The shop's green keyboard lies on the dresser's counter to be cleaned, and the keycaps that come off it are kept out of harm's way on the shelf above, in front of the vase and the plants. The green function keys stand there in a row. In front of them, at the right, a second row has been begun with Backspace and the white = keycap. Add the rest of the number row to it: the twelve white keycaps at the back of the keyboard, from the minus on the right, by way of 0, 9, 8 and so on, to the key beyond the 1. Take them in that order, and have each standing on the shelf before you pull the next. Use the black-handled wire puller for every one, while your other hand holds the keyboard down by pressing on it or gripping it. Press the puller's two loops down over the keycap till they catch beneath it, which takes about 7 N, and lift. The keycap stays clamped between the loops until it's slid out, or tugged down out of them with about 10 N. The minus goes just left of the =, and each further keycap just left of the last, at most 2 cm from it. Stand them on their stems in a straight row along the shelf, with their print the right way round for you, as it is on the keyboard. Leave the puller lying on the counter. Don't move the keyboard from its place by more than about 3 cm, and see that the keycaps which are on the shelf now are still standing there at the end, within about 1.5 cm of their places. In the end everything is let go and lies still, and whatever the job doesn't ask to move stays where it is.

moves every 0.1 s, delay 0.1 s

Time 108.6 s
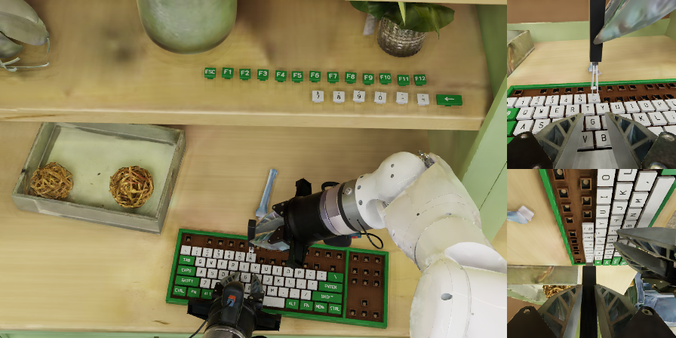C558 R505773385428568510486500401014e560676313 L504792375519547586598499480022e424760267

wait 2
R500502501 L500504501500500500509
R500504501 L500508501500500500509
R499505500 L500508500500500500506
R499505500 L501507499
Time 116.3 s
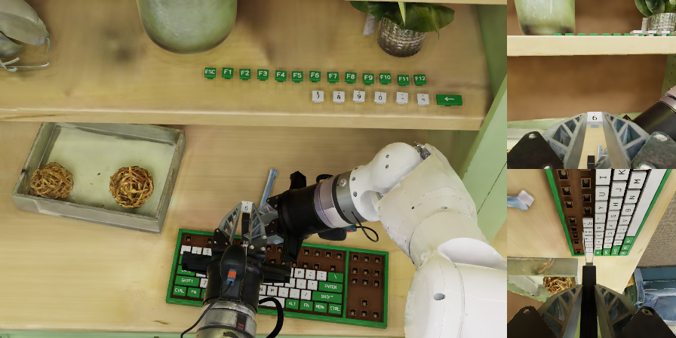C558 R502768385428568510486499401014e558673312 L505732377513507599599501487015e429759274

R497505501 L516466512501499499490
R496505501 L518467514
R496506501 L519469513
R496506502 L517470515500498499490
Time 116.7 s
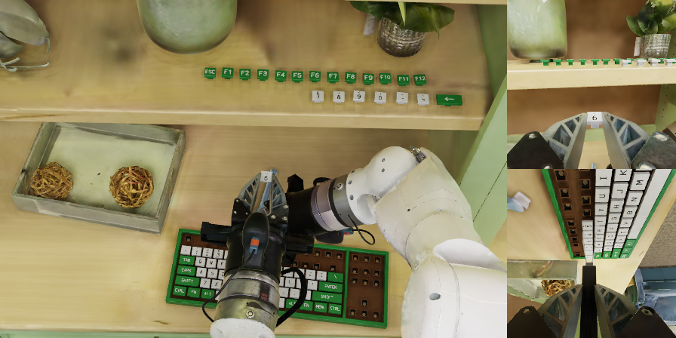C558 R501771385428568510486499401014e557675313 L511720382513507599599501487015e441757282

R496506502 L518471518
R496506501 L519471517499499499490
R497503501 L513479524497498500490
R498500501 L510485530497497499490
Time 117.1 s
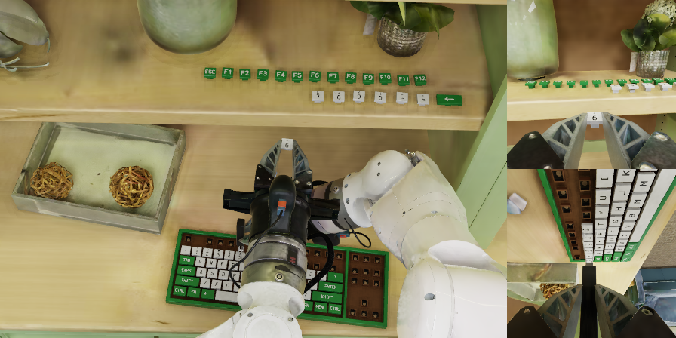C558 R500773385428568510486499401014e556676313 L518710389510509599599500490015e453751290

R499499502 L507489530497496500490
L506492518e509482516
L504495515498499500490e503485514
L500499517498498500490
